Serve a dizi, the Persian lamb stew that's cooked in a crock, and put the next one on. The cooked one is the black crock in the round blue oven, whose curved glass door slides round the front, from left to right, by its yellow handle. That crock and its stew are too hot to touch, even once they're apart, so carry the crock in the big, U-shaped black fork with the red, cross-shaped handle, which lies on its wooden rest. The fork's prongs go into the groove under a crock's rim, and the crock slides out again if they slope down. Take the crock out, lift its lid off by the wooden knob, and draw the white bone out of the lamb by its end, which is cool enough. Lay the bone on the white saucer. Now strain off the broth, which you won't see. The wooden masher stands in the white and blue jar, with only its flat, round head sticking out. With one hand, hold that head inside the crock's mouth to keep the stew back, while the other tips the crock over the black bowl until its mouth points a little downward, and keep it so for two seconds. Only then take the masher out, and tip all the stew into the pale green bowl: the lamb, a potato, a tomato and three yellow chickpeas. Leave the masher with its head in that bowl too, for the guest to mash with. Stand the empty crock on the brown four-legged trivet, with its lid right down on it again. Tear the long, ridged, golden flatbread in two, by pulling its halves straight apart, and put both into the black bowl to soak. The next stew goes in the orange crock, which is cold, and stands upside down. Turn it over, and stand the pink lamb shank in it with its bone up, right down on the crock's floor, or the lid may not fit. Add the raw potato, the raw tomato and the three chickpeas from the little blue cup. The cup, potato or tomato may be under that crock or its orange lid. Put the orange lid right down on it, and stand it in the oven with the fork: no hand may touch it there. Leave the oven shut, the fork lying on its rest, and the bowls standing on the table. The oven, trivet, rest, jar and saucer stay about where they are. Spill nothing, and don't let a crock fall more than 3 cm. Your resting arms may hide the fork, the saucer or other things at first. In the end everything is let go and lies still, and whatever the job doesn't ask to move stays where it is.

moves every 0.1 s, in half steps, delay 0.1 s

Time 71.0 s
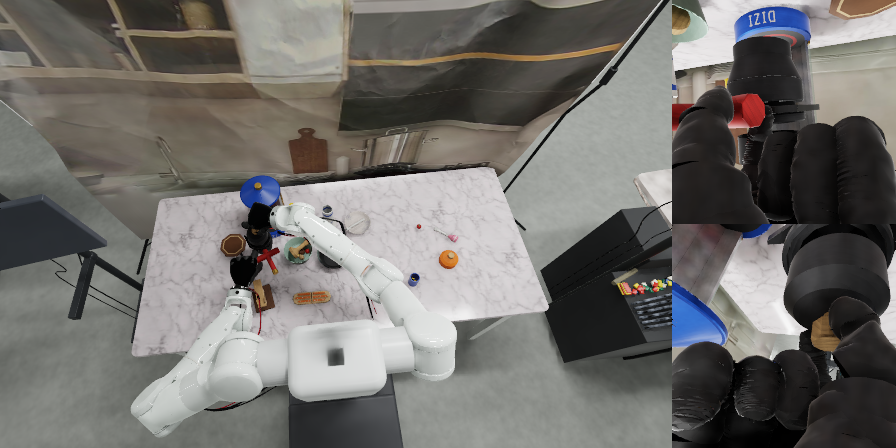C562 R417787395467591475577510437019e526764338 L418807375550563560455460580021e379759252

R503518502
R503520502
R503514502
R503508499
R503506499500500500530
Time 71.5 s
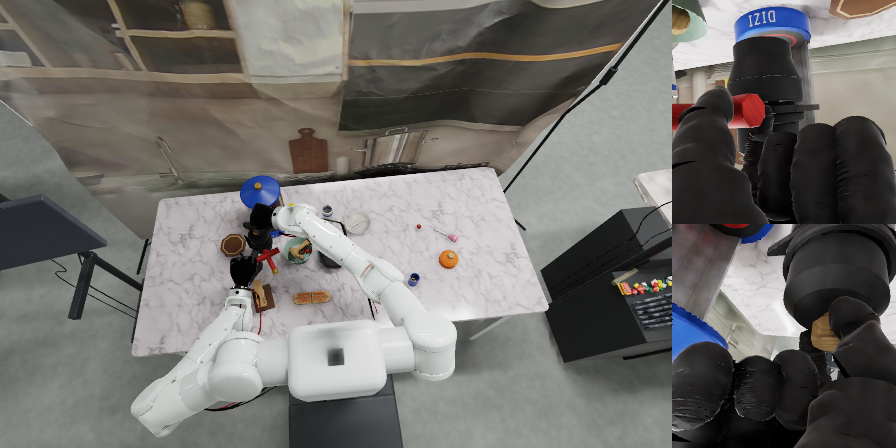C562 R418790396466590474576511436019e526764338 L418807375550563560455460580021e379759252

R503506502500500500530
R502504501498500499521e507494507
R503504499e507494507
R505480503
R505460503
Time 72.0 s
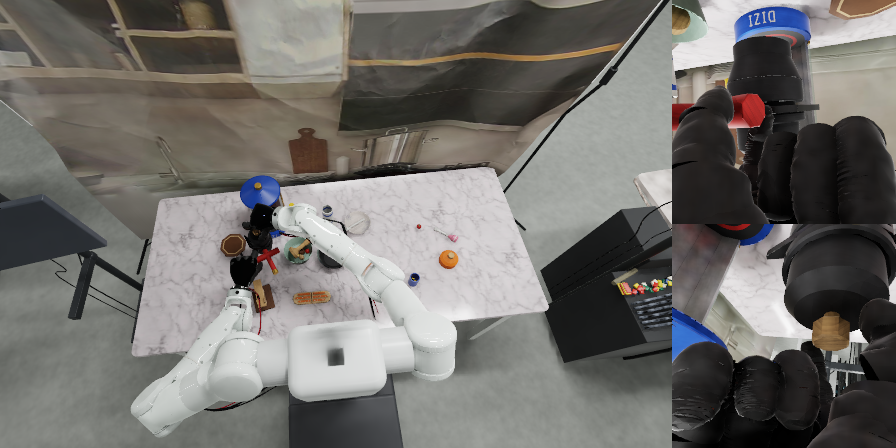C562 R418790395467590473577509436043e527763339 L418807375550563560455460580021e379759252

R504444505
R505446506
R504468505
R502488504
hold
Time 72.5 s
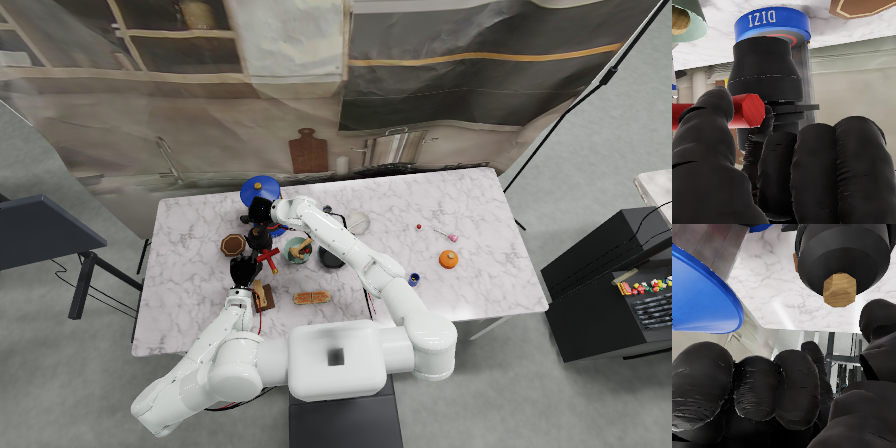C562 R419780396466590474577510437043e527761340 L418807375550563560455460580021e379759252

hold
L481506506500494500490
L463512511500490500490
R522502486 L442518518501484498490
R542502470501500498500 L428518524501480498490
R565514465505500496505 L423520525500478500490
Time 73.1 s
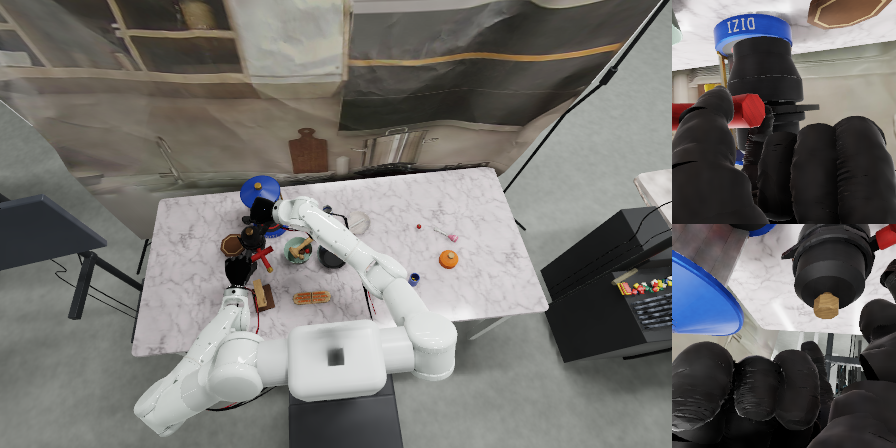C562 R423781394467591474576509436043e532764339 L408811378544563564447461575021e380762252

R577520465507500493505 L422518526502478501490
R583530470508502491506 L422520526501478498490
R581530470508500491500 L424520526501480498490
R582534471510500490506 L434516523502482501490
R584532472510502490500 L446512519503486499490
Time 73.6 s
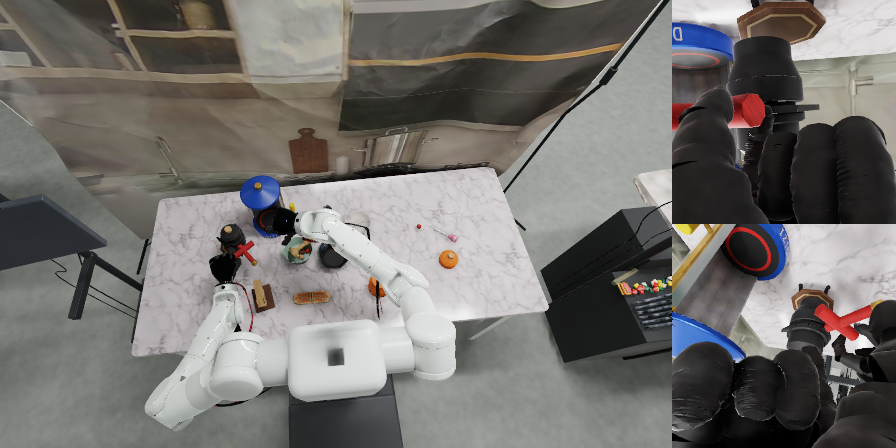C562 R442786388473594481576508436051e548772334 L391816383534563571436461566021e383766254

R582532471510502490506 L471506511501492498490
R581532473510500490500 L489500505
R583532474507500490506 L498498503
R585530475507502490500 L497498501
R585530475510502490506
